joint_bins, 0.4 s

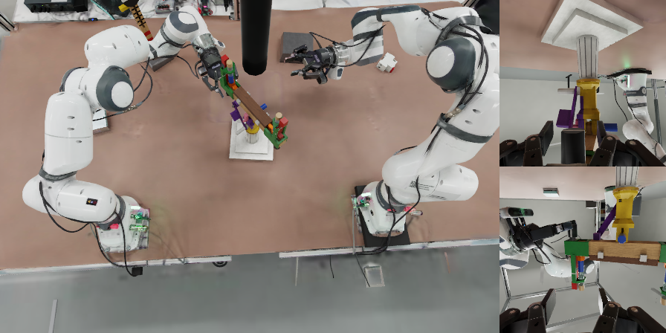R joints -16 30 25 -118 79 87 35, 460 -172 294, -30 94 15, -95 -30 -3, 54. L joints -15 57 -20 -65 -42 75 -51, 415 58 219, -87 -42 -26, 43 -90 0, 54. Camera -177 11 1164, 29 -1 -96, -6 -100 0

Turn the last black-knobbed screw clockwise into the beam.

128 128 128 128 128 128 128 165 128 128 128 128 128 128 128 165
